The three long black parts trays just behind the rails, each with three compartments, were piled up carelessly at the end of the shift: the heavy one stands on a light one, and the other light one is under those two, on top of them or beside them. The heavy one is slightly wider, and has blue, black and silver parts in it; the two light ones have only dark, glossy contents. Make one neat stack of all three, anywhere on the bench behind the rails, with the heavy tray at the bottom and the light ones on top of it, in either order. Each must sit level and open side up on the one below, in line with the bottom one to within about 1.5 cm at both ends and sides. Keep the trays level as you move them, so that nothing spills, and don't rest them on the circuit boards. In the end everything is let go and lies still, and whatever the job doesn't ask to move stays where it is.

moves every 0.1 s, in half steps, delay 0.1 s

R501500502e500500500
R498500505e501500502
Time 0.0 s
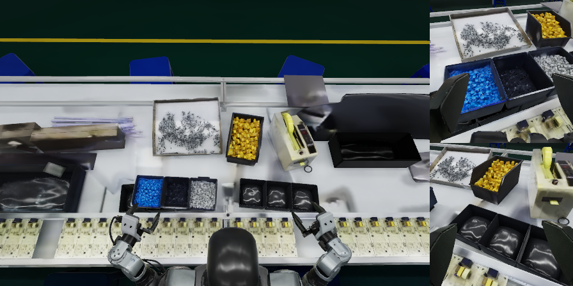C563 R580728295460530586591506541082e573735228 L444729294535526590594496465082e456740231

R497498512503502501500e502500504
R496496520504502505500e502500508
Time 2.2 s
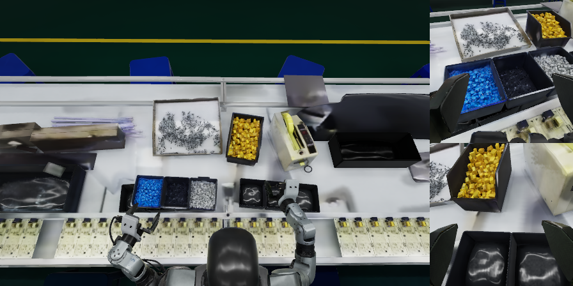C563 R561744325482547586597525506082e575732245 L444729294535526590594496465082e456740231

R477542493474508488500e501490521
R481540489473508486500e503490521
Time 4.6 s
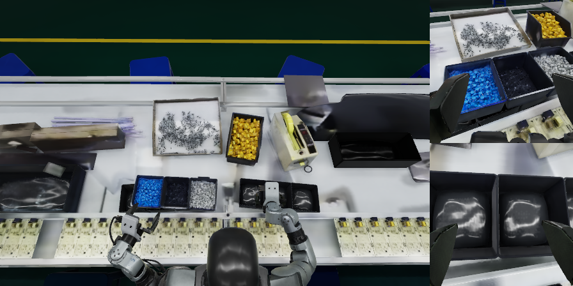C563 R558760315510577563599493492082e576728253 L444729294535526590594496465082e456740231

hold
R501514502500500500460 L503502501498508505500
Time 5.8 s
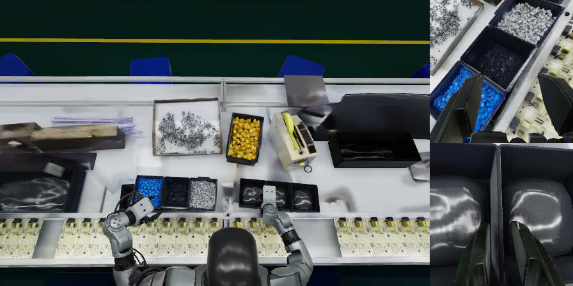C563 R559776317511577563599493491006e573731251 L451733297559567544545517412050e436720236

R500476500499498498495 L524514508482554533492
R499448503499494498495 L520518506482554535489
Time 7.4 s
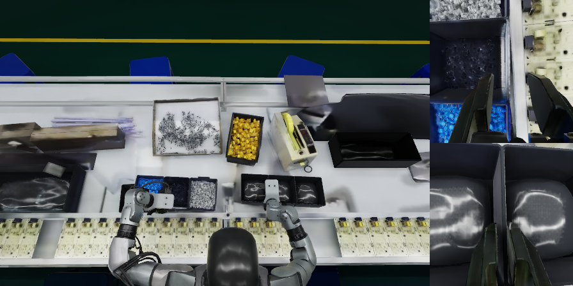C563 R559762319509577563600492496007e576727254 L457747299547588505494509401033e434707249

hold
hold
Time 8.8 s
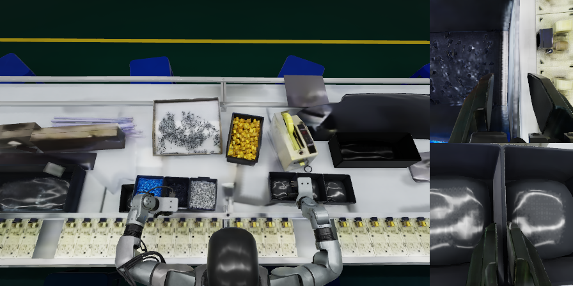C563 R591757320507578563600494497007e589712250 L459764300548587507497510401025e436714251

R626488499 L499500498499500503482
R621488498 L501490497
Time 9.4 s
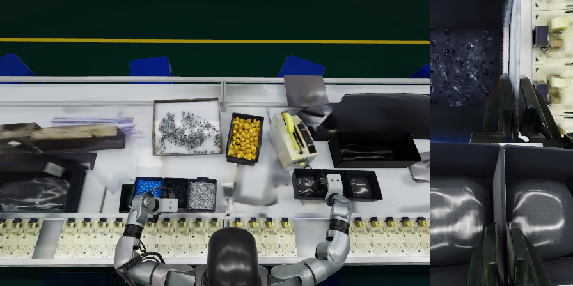C563 R615753322505577564600495498007e589705256 L458763299546589505498507400003e436713250

R514508487 L508464516512504497497
R509504491 L510470522513502496497
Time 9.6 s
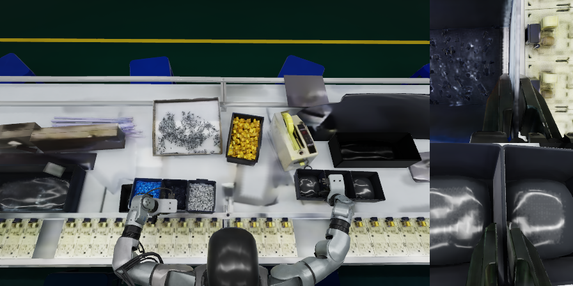C563 R616754321506577563600494498007e588705257 L457762297545589503497504400003e435712249

R508502494 L510472526515502495497e498486505
R510502493 L511472528515502495497
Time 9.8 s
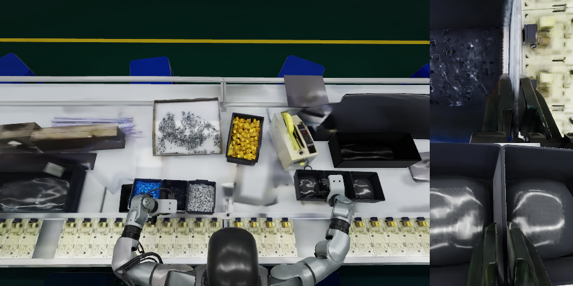C563 R616754321506577563600494498007e589705257 L457762296545589503498504400003e435711249

R508502494 L510472526516504497497
R507500497 L515474526515504495497
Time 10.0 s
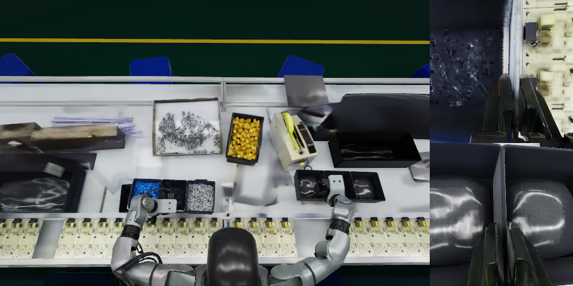C563 R617754321506577563600494498007e589705257 L457761297545589503498505400003e435710249

R505500497 L511476523513504496497
R505500497 L507482519510502497497
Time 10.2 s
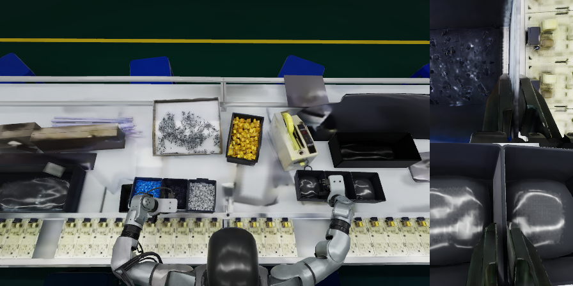C563 R617754320507578563600493497007e589705257 L458760298546589506497508400003e435710250

L503490510506500499497
L497496504
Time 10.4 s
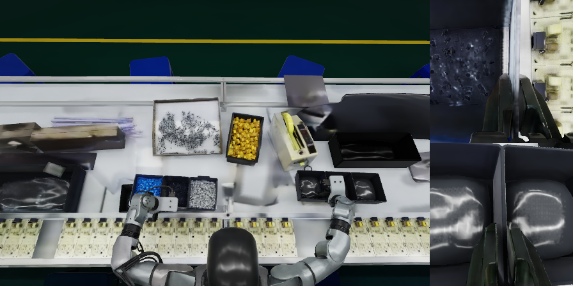C563 R618755320507578563600493497007e589705257 L459758300547588508496511401003e435710250

hold
hold
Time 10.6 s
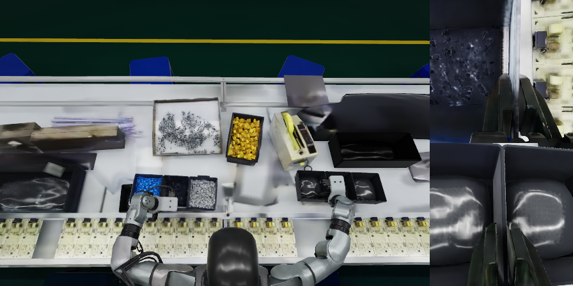C563 R618754320507578562600493497007e589705257 L459758300546588508496511401003e435710250

hold
hold
hold
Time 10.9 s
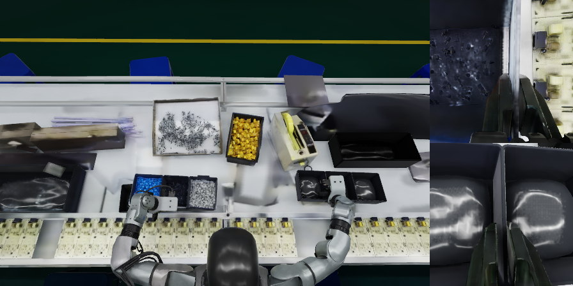C563 R618754320507578563600493498007e589705257 L459758300546588508497511401003e435710250

hold
L515494504
L531490505
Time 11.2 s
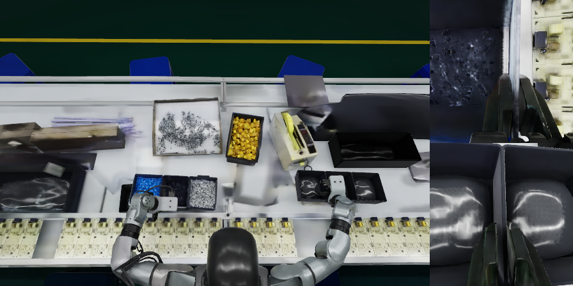C563 R618754320507578563600493498007e589705257 L459758300546588508497510401003e435709250

L571490510
L602498513
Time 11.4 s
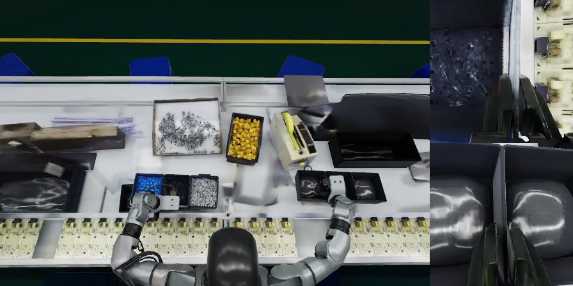C563 R618754320507578563600493498007e589705257 L463756301546588509498511401003e435710252

L625506516
L627508515
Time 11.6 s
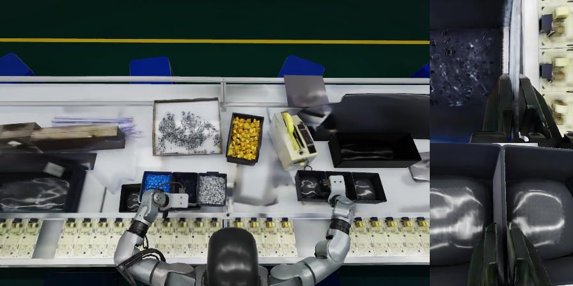C563 R618754320507578563600493498007e589705257 L475755303549587509497512401003e438712256

L623512516498498505497
L621512517499498507497
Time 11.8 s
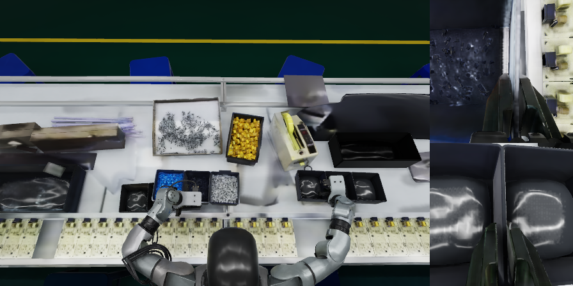C563 R618754320507578563600493498007e589705257 L487755305549587508497510401003e443716262

L624512518502498508497
L625508520503500507497
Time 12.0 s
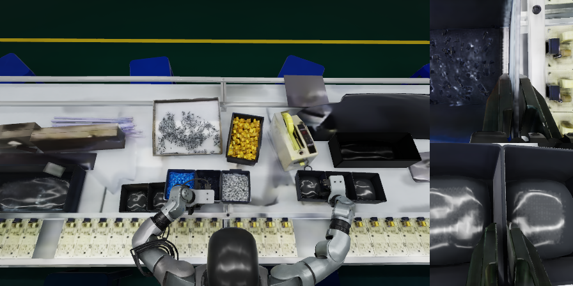C563 R618754320507578563600493498007e589705257 L496756306549587507498509400003e447718267

L625506524503500507497
L622506528506498508497
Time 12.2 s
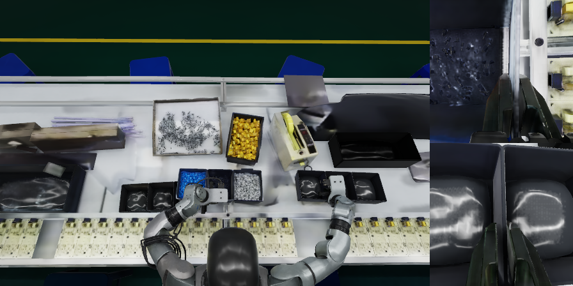C563 R618754320507578563600493498007e589705257 L511756307549587505498507400003e458720274

L618506530506498508497
L616506529508498507497
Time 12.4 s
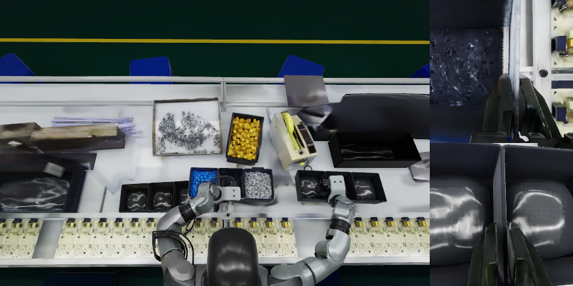C563 R618754320507578563600493498007e589705257 L522756309549587505499507400003e468720278

L594520526508500507497
L571534524511502508497
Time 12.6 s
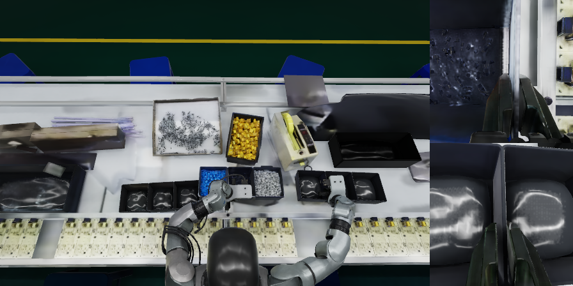C563 R618754320507578563600493498007e589705257 L529757310548587505500506400003e475719279

L538564515510504506497
L519586513512506507497
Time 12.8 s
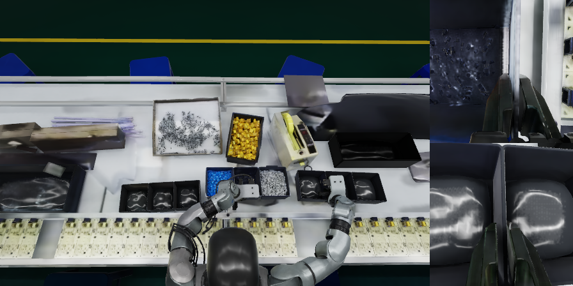C563 R618754320507578563600493498007e589705257 L534761311548588505502505400003e481720279

L512590507513510505497
L512586503513512505497
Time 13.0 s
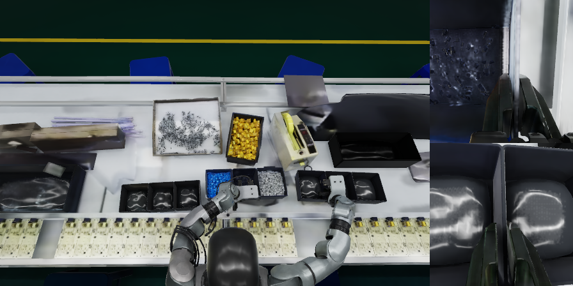C563 R618754320507578563600493498007e589705257 L533770313546589507505505400003e483722277

L523556498514516502497
L530532497513518500497
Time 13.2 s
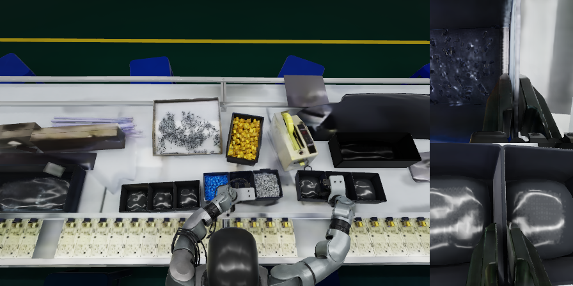C563 R618754320507578563600493498007e589705257 L532779314546588509506507400003e485724276

L523516491508516503497
L520510486504514503497
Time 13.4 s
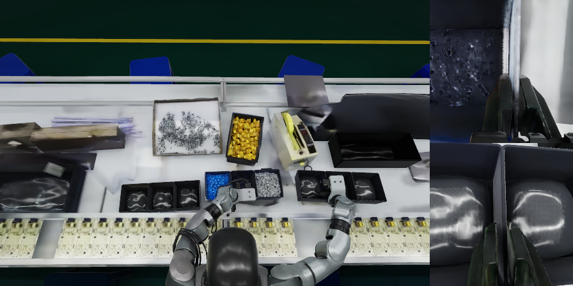C563 R618754320507578563600493498007e589705257 L533780315546588512505511401003e487724275

L517506481501514506497
L516506479501514506497
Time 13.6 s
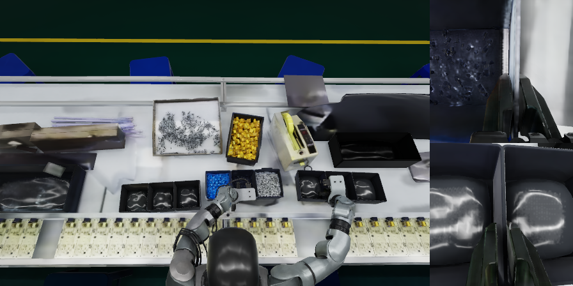C563 R618754320507578563600493498007e589705257 L533780316547588512505511401003e487724275

L516506479501514506497
L516506479500514504497
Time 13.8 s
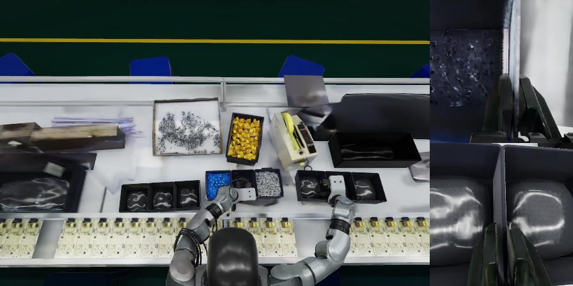C563 R618754320507578563600493498007e589705257 L534780316547588512504511401003e488724275

L515506480500512504497
L510506484500508504497
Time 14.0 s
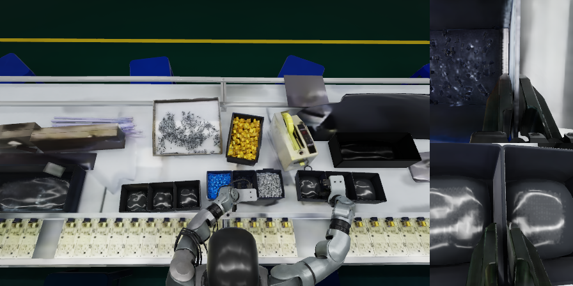C563 R618754320507578563600493498007e589705257 L535780315546588511502512401003e488724275

L504504489
L499504494
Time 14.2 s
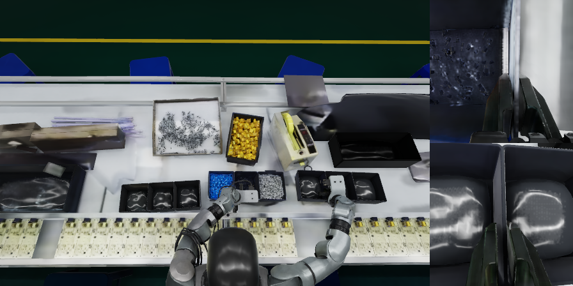C563 R618754320507578563600493498007e589705257 L536780314546588510499512401004e489724275

L496504497
L496504500
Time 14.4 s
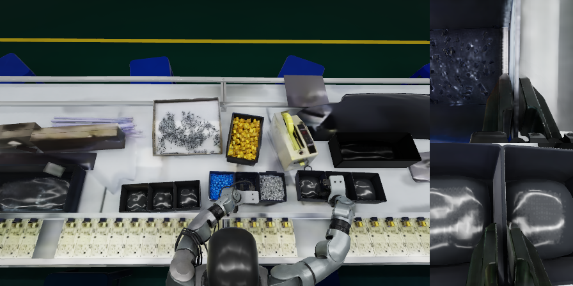C563 R618754320507578563600493498007e589705257 L536780313546588510499512401003e489724275

L496504500
L496504500
L496504500
L496504500
L497504499
L497504499
L496504500
L497504499
hold
L497502499
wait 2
L497502499500500500529
L497502499500500500529
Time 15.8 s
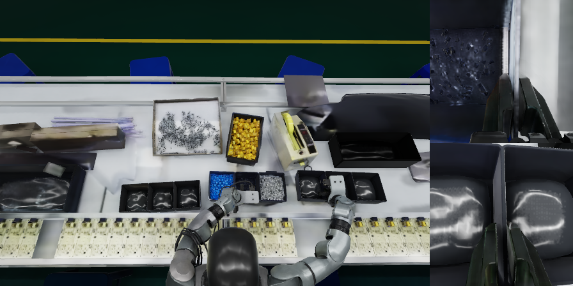C563 R618754320507578563600493498007e589705257 L536781313545589510499512401011e489724275

L499500498497500499520
hold
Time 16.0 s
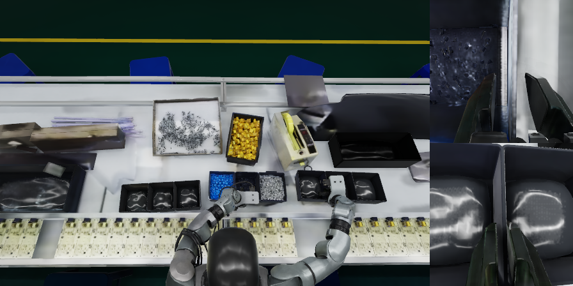C563 R618754320507578563600493498007e589705257 L536781313545589510498512401031e489724275

L496500502
hold
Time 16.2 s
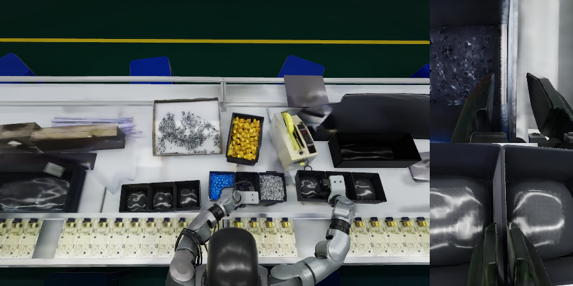C563 R618754320507578563600493498007e589705257 L536781313545589510499512401031e489724275

hold
L500474500
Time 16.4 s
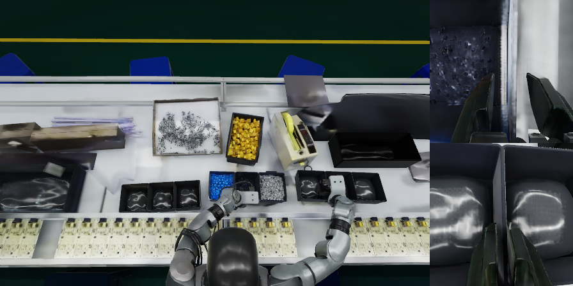C563 R618754320507578563600493498007e589705257 L536781313545589510498512401031e489724275

L501452497
L504422494
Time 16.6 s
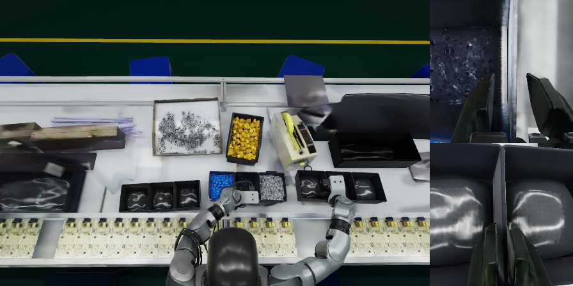C563 R618754320507578563600493498007e589705257 L535777313545589510498512401031e487724276

L505406491
R477500502 L491408491
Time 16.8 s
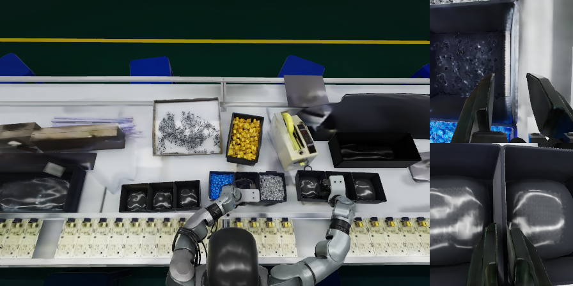C563 R618754320507578563600493498007e589705257 L536772313545589510498512401031e485723277

R453500503 L474418492
R404500508 L429448501498496496500
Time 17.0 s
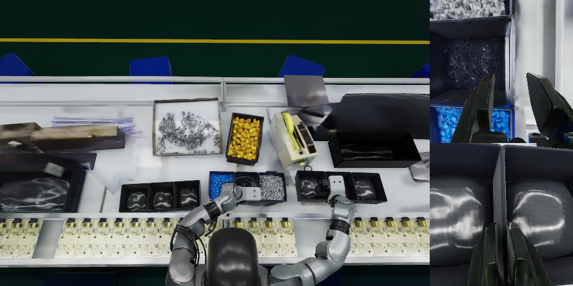C563 R616755319509578561600491497007e589706255 L533762313545589510498513401031e481720279

R370494516 L394468506500496496500
R349490519503498505495 L367482510500496496500
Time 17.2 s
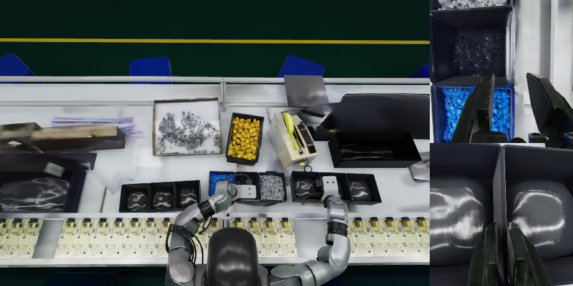C563 R609756320509578561600491497007e590707253 L526760313544589510500512401031e475720279

R341492516503498505495 L366480511501498493500
R344492513 L366480513503498492500
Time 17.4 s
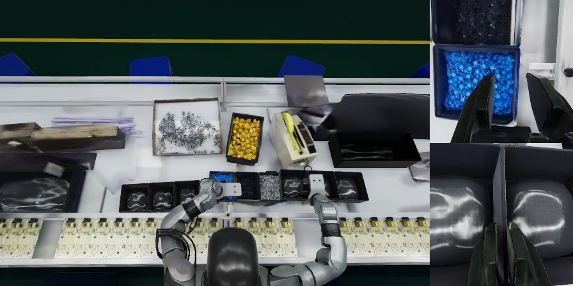C563 R593755322508578562600492497007e589711253 L509760315544589511503511401031e462719276

R348492511 L366480516503498492500
R350488512 L362478517503498492500
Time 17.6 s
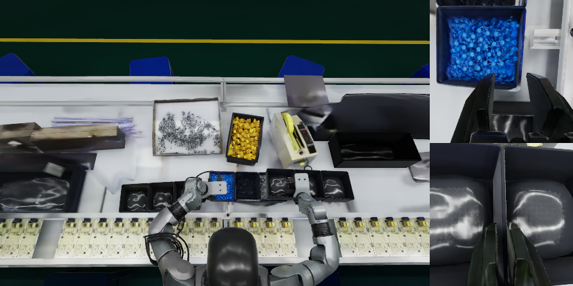C563 R583756323508578562600492497007e586715254 L499759316544589512504511401031e455718273

R354490510 L357480520503498492500
R357492507 L351482523503492492500
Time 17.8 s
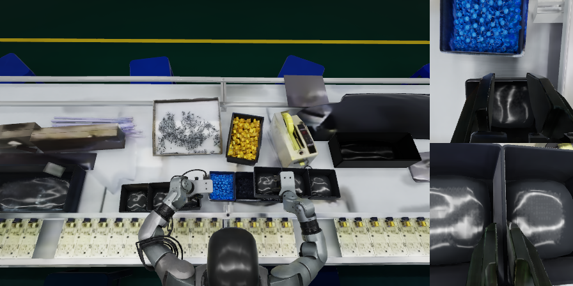C563 R566755324508578563600492497007e578721259 L483758317545588512505511401031e448716269

R355494507 L348484522505486491500
R351500505499496498495 L357488515506466488500
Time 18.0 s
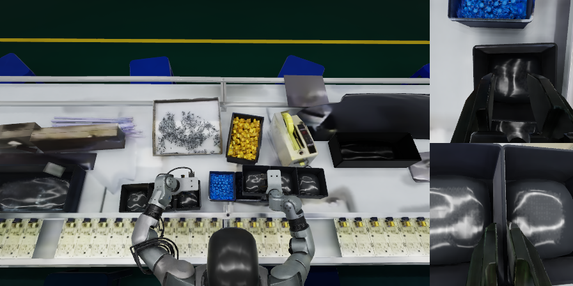C563 R553754326508577563600492497007e570724264 L470757319546588514508512401031e444714266

R350502507 L368492508504450485500
R368506506 L402492500505436482500
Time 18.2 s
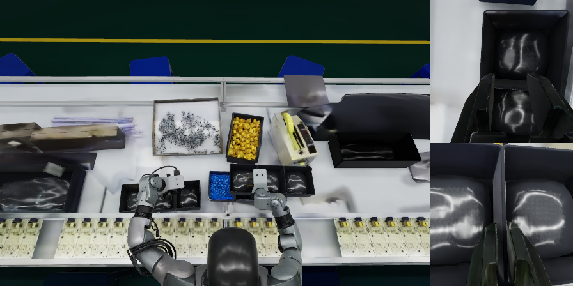C563 R543754326507577563600493498007e564726266 L461757320547587518517512402031e443713264

R383508505 L428492499507428481500
R428520501 L449490496508424480500
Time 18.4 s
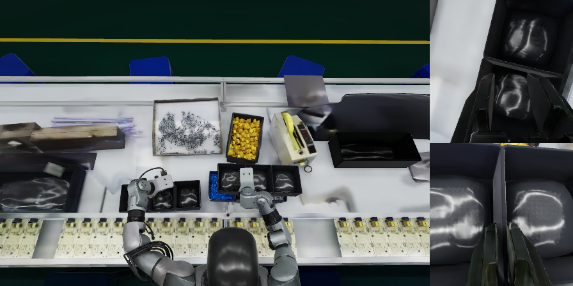C563 R532754327506578563600493498007e556726269 L453757319546584528536511407031e440713260

R455528499 L458486500510422480500
R479520497 L457484498508422480500e485514450
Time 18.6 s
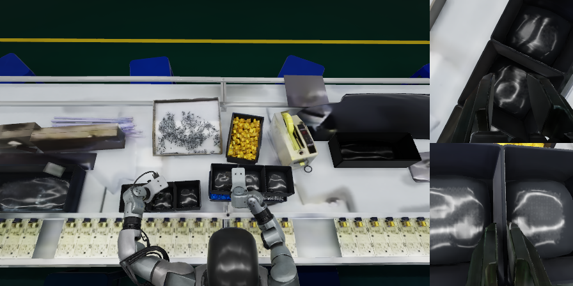C563 R527757328509577563600491496007e552726270 L448758317541581542561509422031e437713254

R476508496501492502495 L455482499508422480500e492520455
R478500495501492502495 L449480500509422482500
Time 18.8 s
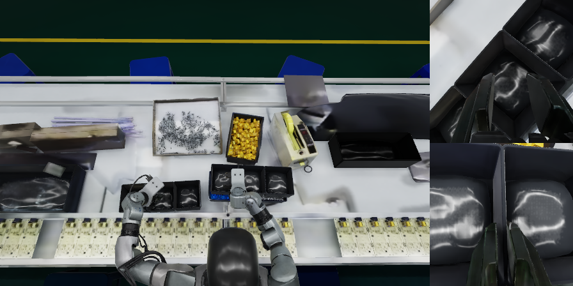C563 R527758328509577563600491496007e552726269 L445758317535578551578505438031e436715249

R478498495501492502495 L445482497507422483500
R480496496501494502495 L447486492507422481500
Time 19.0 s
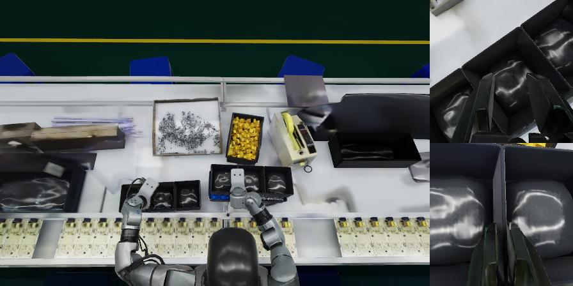C563 R526758328508578563600492497007e552726269 L441758317527575560590502457031e436718246

R480496494501494502495 L446488488505422482500
R482496495 L449494487504432485500
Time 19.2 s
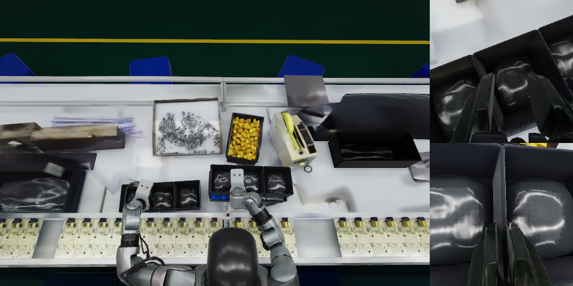C563 R526759327508578563600492498007e552727269 L438758316517573566598496479031e438721244

R488496499 L452502488502440490500
R493498499 L464520489500462496500
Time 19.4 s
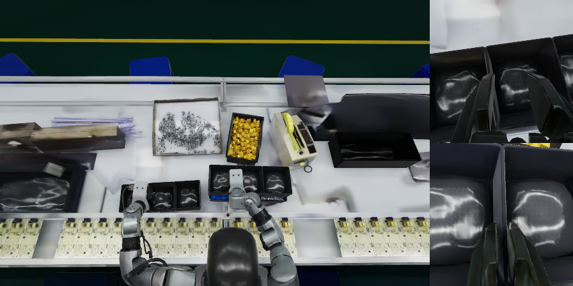C563 R525758327507577563600492499007e551727269 L436758316510572569600493493031e439724244

R496498500 L475532490499478498500
L480524492499490503500
